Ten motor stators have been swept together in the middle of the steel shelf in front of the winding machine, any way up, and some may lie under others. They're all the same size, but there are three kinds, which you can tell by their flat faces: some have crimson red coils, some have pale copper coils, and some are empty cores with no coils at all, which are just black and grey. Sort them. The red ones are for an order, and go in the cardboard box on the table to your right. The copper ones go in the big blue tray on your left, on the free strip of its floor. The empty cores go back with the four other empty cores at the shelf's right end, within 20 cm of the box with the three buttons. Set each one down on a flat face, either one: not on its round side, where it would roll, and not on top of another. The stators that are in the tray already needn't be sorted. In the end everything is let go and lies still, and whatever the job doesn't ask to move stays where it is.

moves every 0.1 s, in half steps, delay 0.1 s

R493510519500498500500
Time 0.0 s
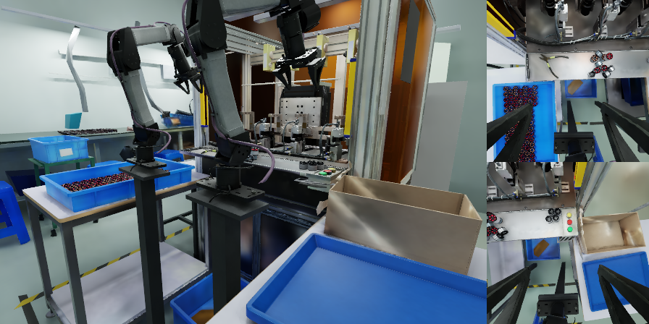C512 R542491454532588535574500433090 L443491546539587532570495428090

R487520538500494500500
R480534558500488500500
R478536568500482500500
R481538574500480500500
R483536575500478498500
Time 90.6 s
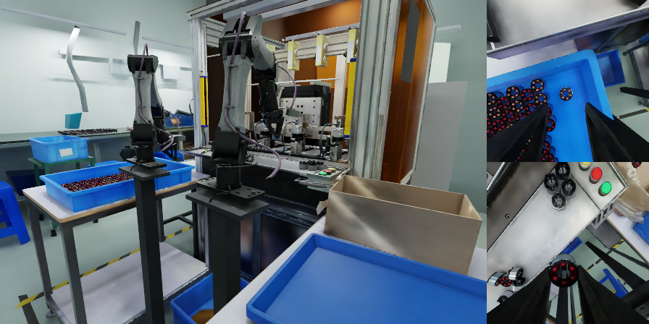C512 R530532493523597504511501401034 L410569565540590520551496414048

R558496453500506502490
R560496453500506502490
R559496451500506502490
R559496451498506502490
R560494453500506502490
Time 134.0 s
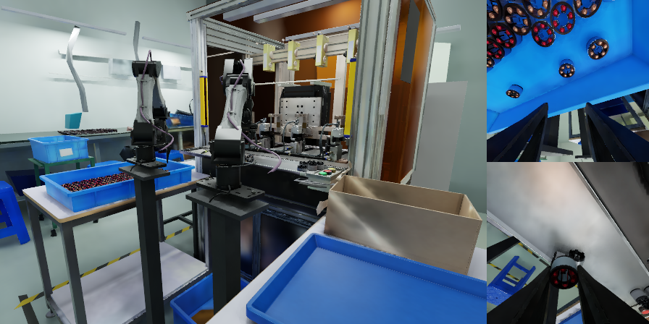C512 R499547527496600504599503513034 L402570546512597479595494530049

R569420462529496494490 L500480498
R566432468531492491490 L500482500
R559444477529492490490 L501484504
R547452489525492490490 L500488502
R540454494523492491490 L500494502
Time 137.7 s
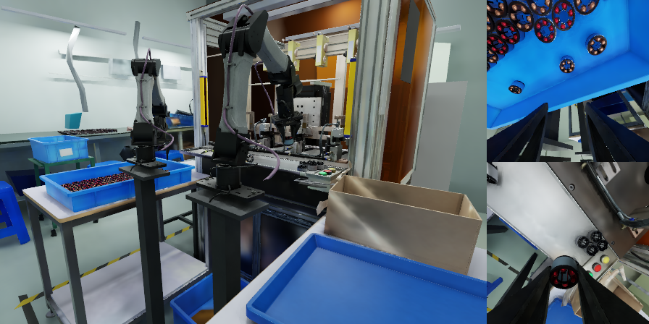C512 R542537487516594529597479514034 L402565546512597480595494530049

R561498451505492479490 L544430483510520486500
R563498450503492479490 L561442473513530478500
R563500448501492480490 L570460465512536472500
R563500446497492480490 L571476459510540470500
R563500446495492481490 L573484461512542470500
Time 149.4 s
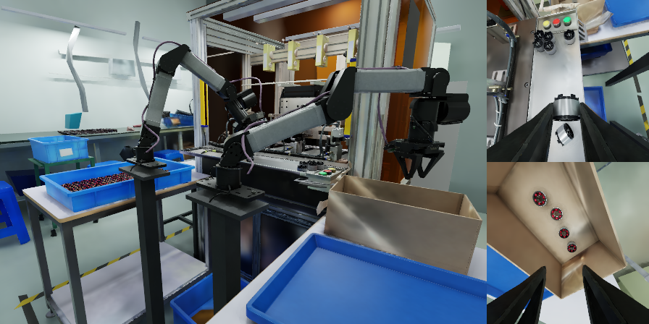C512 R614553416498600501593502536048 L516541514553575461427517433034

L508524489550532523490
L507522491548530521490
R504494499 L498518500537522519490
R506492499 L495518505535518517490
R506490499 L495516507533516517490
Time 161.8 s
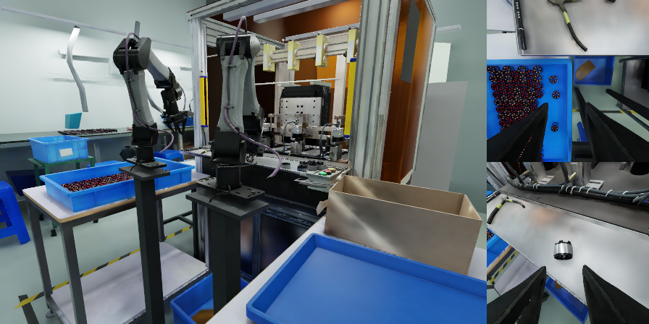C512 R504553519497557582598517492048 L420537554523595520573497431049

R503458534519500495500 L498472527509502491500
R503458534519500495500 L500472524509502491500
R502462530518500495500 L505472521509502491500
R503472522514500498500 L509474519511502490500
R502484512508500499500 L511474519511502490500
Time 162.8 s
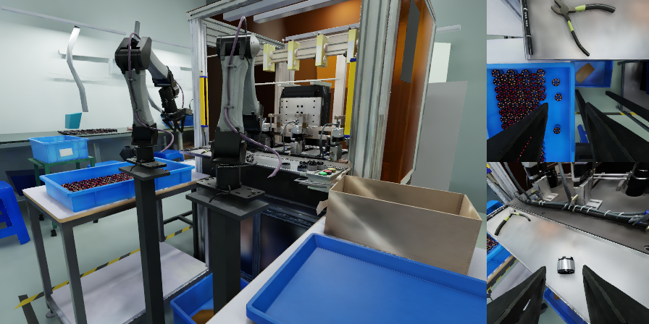C512 R504548524498549587599515494048 L419535557526594521572495431049

L503492506
L501494504
L501494504
L500496502
hold
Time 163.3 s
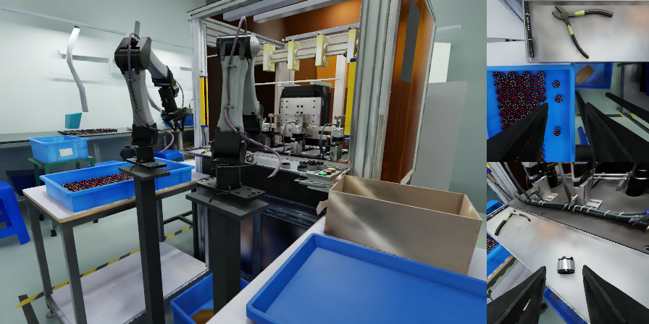C512 R504548524498549587599515494048 L420534558527593523572496431049

hold
hold
R499520506
R498534514500502502500
R496532515
R497522519
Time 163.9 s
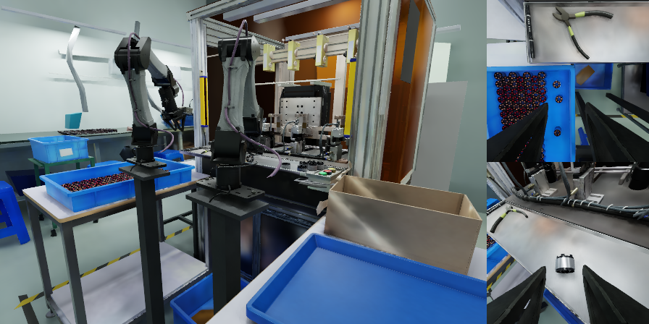C512 R504553524497551586598516493048 L420534558528593524572496431049

R499506522510502499500
R502502524510502499500
R499504520508502499500
R499502518508502499500
R498502516508500499500
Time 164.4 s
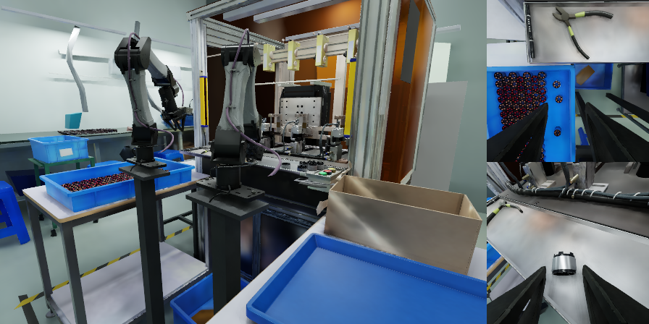C512 R503558527498551586598517493048 L420534558528593524572496431049

R500504516506500499500
R500504514
R500500512
R499496508
R501494506
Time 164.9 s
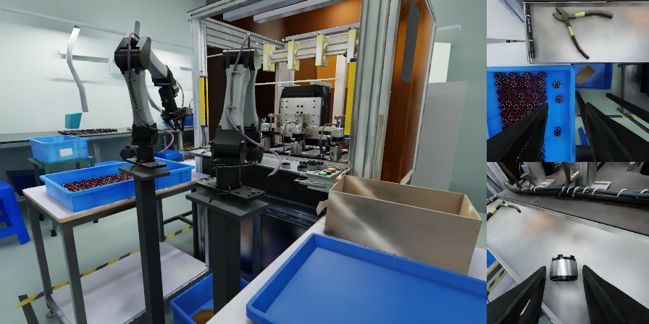C512 R503560529498550587598517493048 L420534558528593524572496431049

R501494506
R501494506
R501496504
hold
hold
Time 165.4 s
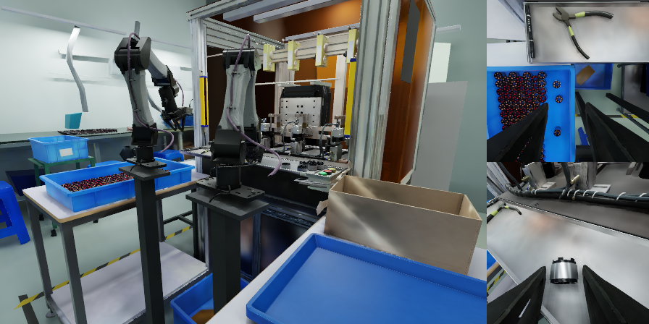C512 R503559529498548587598517493048 L420534558528593524572496431049

hold
hold
R500500498500500500460
R500500498500500500460
R500500498500500500467
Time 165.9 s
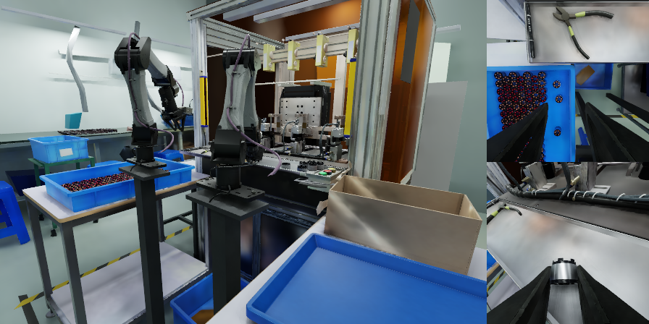C512 R503559530498548588598517493034 L420534558527593524572496431049

R498500498500500500467
R498500500500500500467
R500482498
R500464498
R503440493495506505490
R504418489491512509490
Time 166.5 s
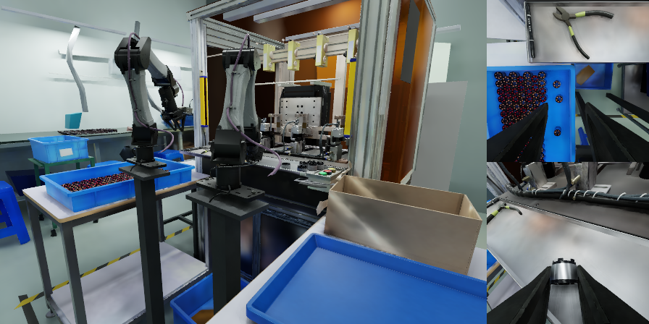C512 R503559529498549587598517493034 L420534558527593524572496431049

R509418480486522514490
R514438470481530521490
R518472455472536526490
R520494442466538529490
R519500439466538529490
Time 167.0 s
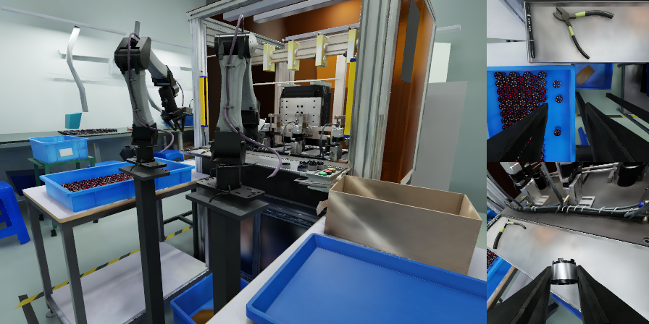C512 R505546526505555583594526477034 L420534558527593524572496431049

R522494440468540529490
R524490442470540529490
R528488443472540528490
R534488442472542528490
R540490444472540526490
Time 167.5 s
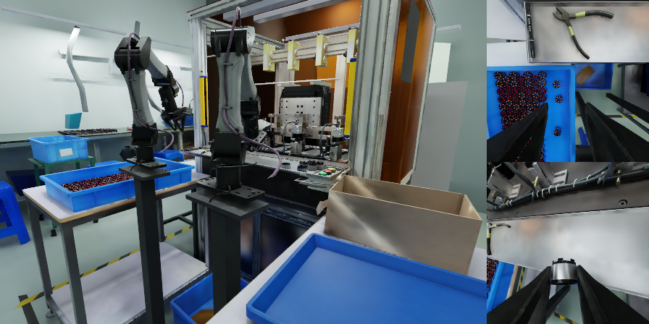C512 R507546517510573568579535450034 L420534558527593524572496431049

R532488455479532519490
R529486461480526517490
R525486466482524515490
R528482472484522514490
R527484476486520512490
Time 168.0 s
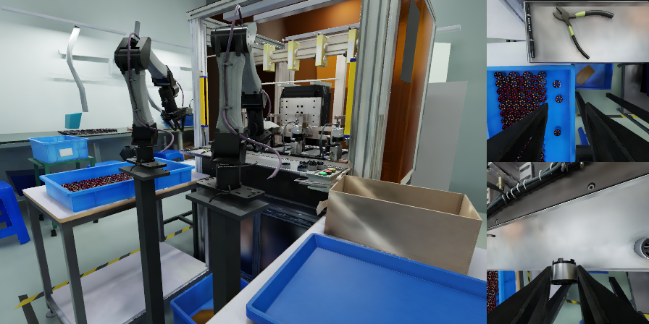C512 R512546513512581558566536435034 L420534558527593524572496431049

R523490474486518512490
R519496475484516513490
R519500477484516513490
R519502477484514513490
R513504478487510510490
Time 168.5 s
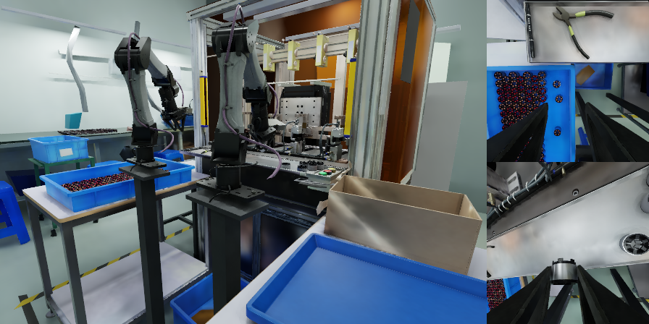C512 R517544512513584552557536426034 L420534558527593524572496431049

R505504481491506507490
R502502484493504505490
R500500488495502505490
R500500488495502505490
R500500488495500505490
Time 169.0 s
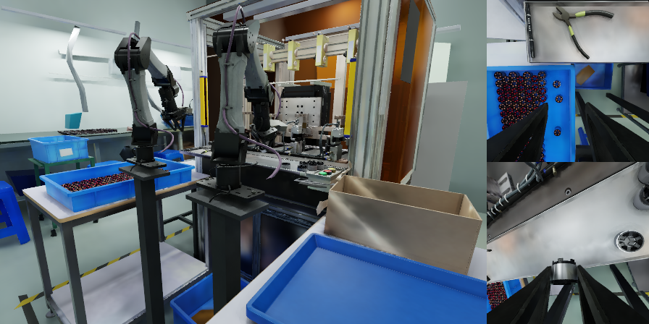C512 R518544510513586549554535423034 L420534558527593524572496431049

R503498492
R503496493
R502498498
hold
hold
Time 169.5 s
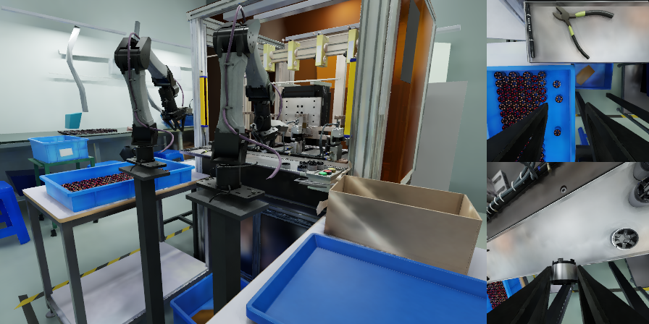C512 R518544509512587547552535422034 L420534558527593524572496431049

hold
hold
R502480502496506503490
R504462501491512507490
R520456501486522514490
R532466495479530521490
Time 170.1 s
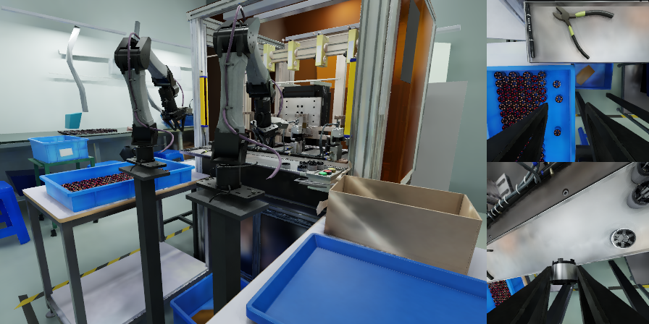C512 R519540511511588546550535421034 L420534558527593524572496431049

R544498481470534527490
R545522473464536532490
R542536470464536532490
R536538472465536534490
R535540475466536533490
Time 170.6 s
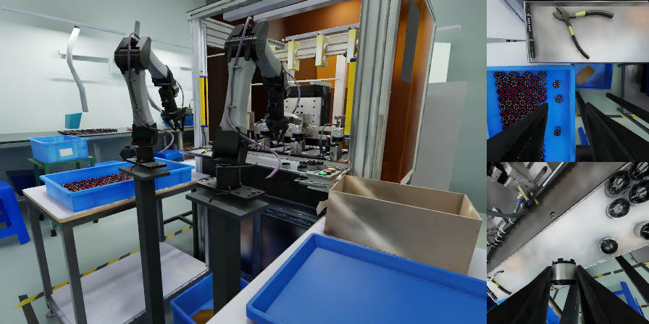C512 R531537513508594532528529408034 L420534558527593524572496431049

R533540479466536533490
R527546476466536531490
R521552475466536533490
R510560472466536533490
R502560471466534533490
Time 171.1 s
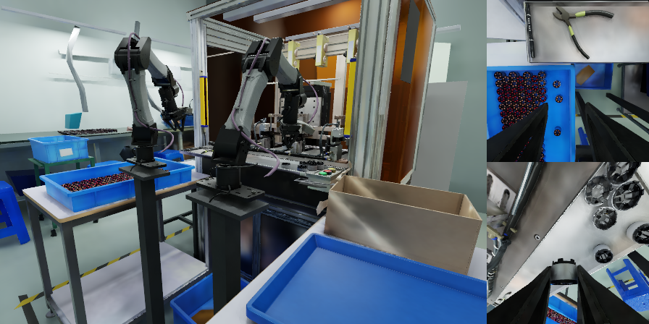C512 R543544514497598518502518402034 L420534558527593524572496431049

R492546473472526526490
R484540474477518520490
R482532476482514515490
R485532478486510512490
R487532484487508510490
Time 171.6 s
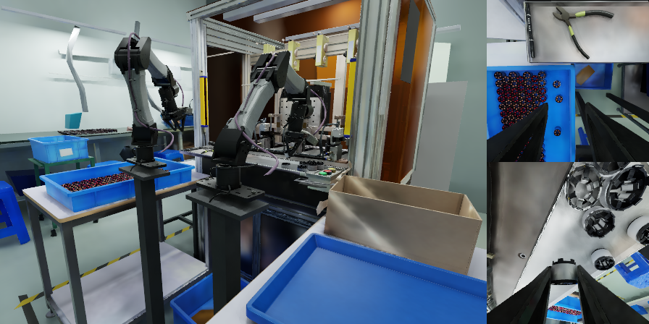C512 R545552513488599508488507401034 L420534558527593524572496431049

R487530484489508510490
R489530483489506508490
R490530485491504507490
R490532485493504505490
R490534485493504505490
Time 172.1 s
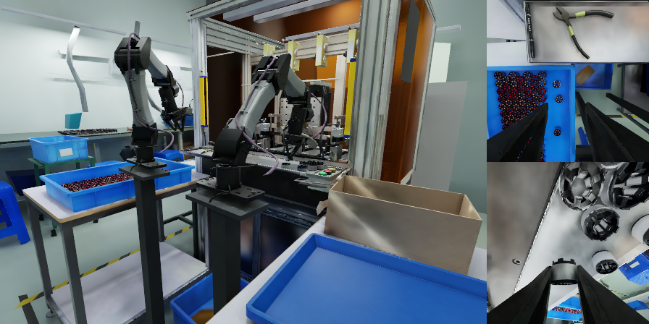C512 R544555513486599507486505401034 L420534558527593524572496431049

R489530483491504505490
R487524482491502507490
R487522482491502507490
R487522482491502507490
R487522482489502506490
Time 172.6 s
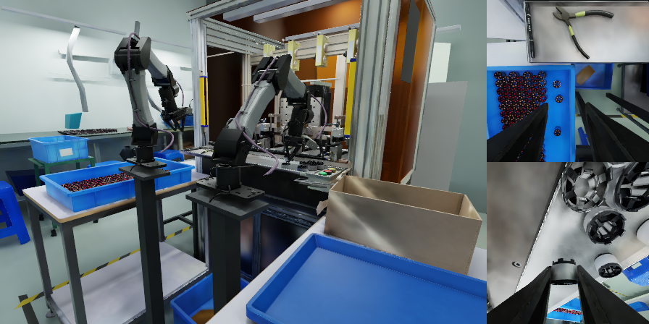C512 R545556513487599508486506401034 L420534558527593524572496431049

R487522480489502506490
R487520482491502505490
R489514483493502505516
R492506489494502503516
R495502495496500503514
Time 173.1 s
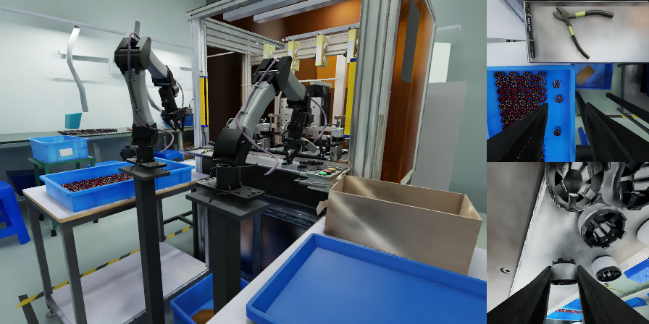C512 R544559511485599505485503401041 L420534558527593524572496431049

R497500494
hold
hold
hold
hold
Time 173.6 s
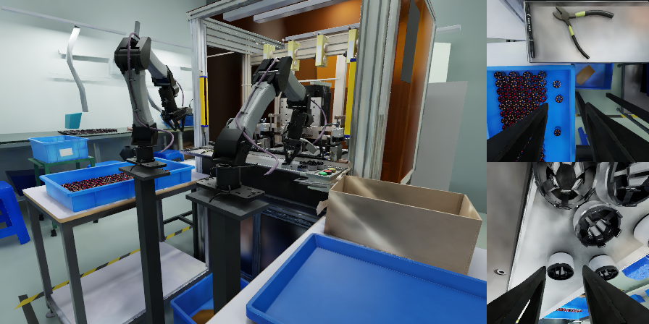C512 R543559510483599503484501401048 L420534558527593524572496431049

R503498504
R503498504
R503498504
R503498504
R503496504
R503498504
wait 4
R500480500
R500460500
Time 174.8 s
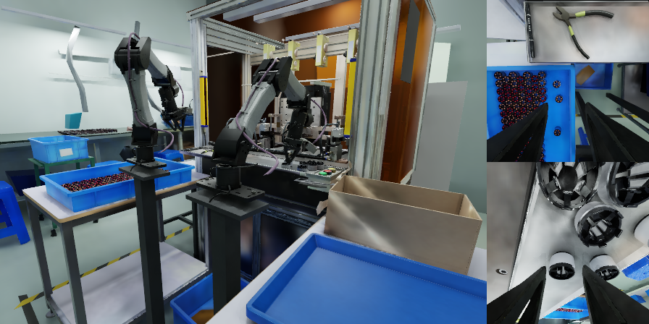C512 R543559511484599504484501401048 L420534558527593524572496431049

R500438500
R497424496
R495426493
R492432489
R492454487
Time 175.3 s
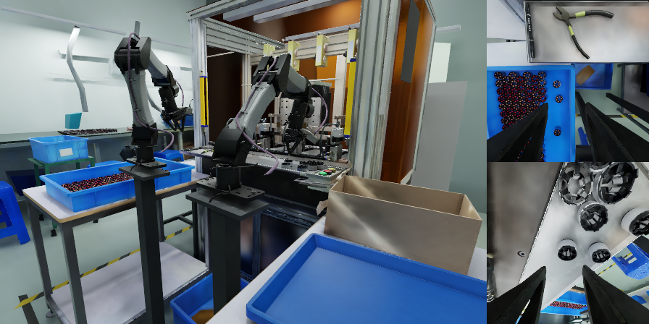C512 R544548512485599505484503401048 L420534558527593524572496431049

R492472487
R492486487
R495488493
R497488494
R497488496
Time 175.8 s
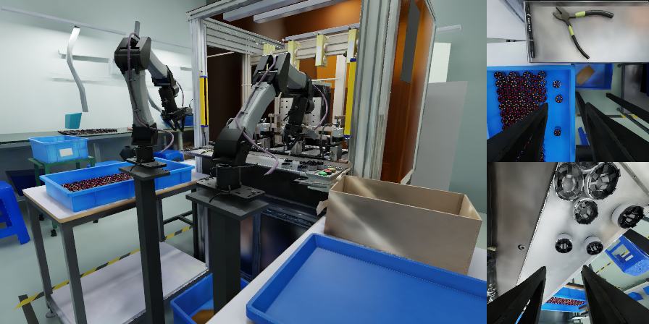C512 R543545511483599503484500401048 L420534558527593524572496431049

R498488498
R500490498
R500490500
R500490500
R500490500
R500492500
R500496498
hold
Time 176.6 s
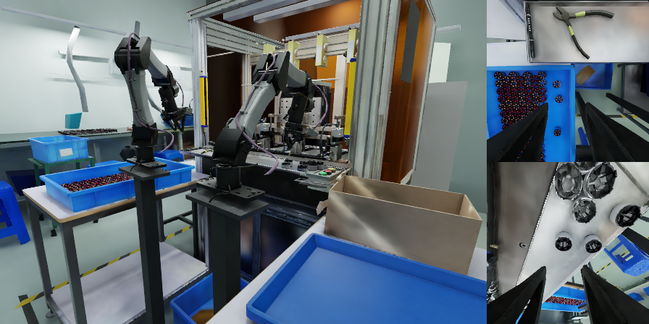C512 R543544511484599504485501401048 L420534558527593524572496431049

R500504498
hold
hold
hold
hold
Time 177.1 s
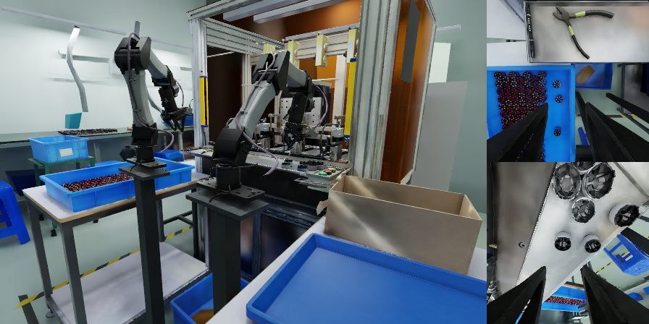C512 R543544511484599504484501401048 L420534558527593524572496431049

hold
hold
hold
hold
hold
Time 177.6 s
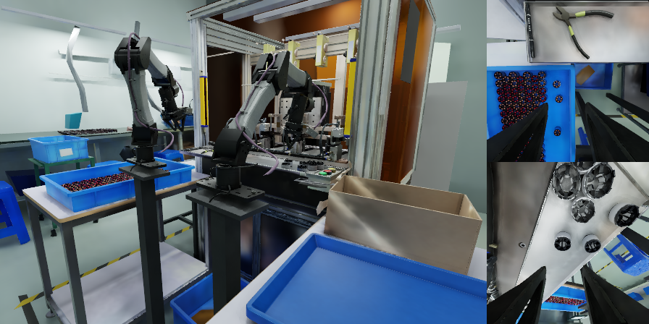C512 R543544511483599504485501401048 L420534558527593524572496431049

hold
hold
hold
hold
hold
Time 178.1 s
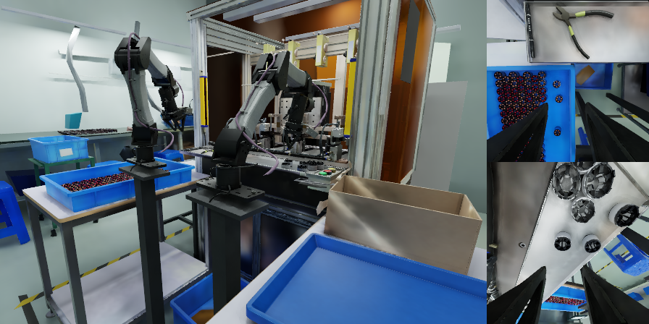C512 R543544511483599504485501401048 L420534558527593524572496431049

done
